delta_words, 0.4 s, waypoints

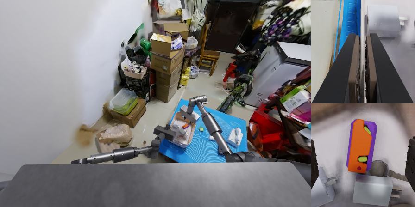R 279 794 504, 16 98 15, 66 0 -75, 53. L 110 805 437, 38 64 67, 89 -7 -44, 2. Base. Camera 912, 0 75 66, 100 1 0

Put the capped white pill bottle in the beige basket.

R right 48 up 54 near 25 tipaway 2 ccw 27 tipright 1 open 12 L right 0 tipaway 0 close 2
